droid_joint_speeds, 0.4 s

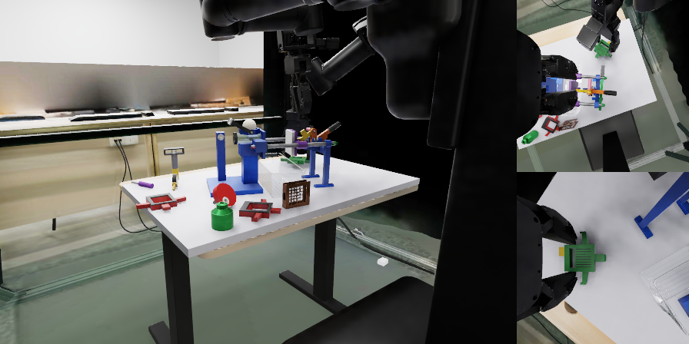R joints 86 -161 -47 -60 -23 -3 52, 538 -159 14, -2 2 -100, 80 60 0, 64. L joints -87 23 -85 -123 3 81 -83, 363 -6 223, -3 -12 -99, -94 33 -1, 27. Camera -407 690 313, 79 -55 -26, -57 -82 0

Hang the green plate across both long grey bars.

[-0.06, 0.18, -0.16, -0.06, -0.25, -0.09, 0.08, 0.73, 0.13, 0.17, 0.37, 0.27, 0.07, -0.21, 0.01, 0.59]
